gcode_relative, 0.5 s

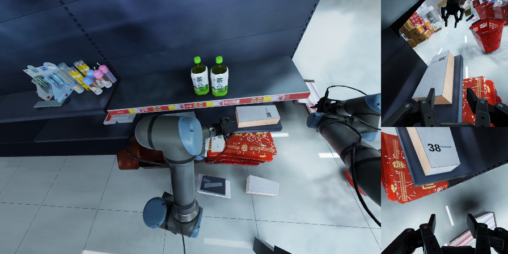R 823 -316 702, 41 35 -84, 90 1 44, 61. L 603 93 706, 65 -63 -43, -76 -47 -45, 60. Camera 121 39 1493, 42 35 -84, 38 -90 -19

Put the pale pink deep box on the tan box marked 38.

T1 G91 G1 X5.0 Y-10.7 Z-38.0 A0.2 B-0.8 C0.6 S60.2
T2 G91 G1 X-0.1 Y-0.4 Z0.9 A0.0 B0.0 C0.0 S59.6
